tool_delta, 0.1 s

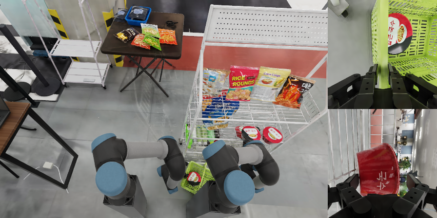R 715 1388 678, -2 19 98, 0 -98 19, 85. L 209 1661 409, 34 93 -17, 83 -38 -41, 17. Camera 1849, 2 83 56, 100 -2 0

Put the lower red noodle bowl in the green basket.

R499499502506500500499 L500500500500500500483
